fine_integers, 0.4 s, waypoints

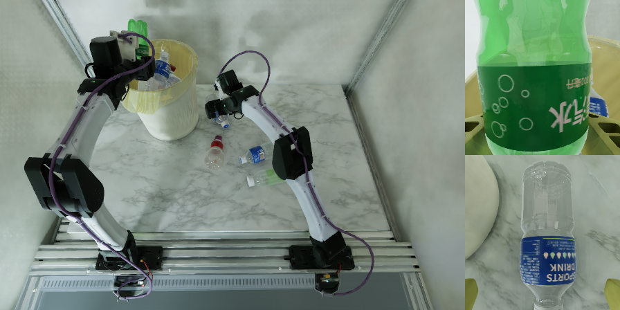R 545 19 96, 50 31 -81, 40 -91 -11, 93. L 541 271 334, 92 -10 -37, -12 -99 -1, 53. Camera -110 -9 851, 51 -1 -86, -1 -100 1
54525,1905,9628,-27383,-5270,-8496,9260,54148,27134,33416,25464,-1588,17335,5316

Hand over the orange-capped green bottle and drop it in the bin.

54512,1728,9794,-27561,-5271,-8631,9298,53883,28163,34006,25693,-1336,17580,1357
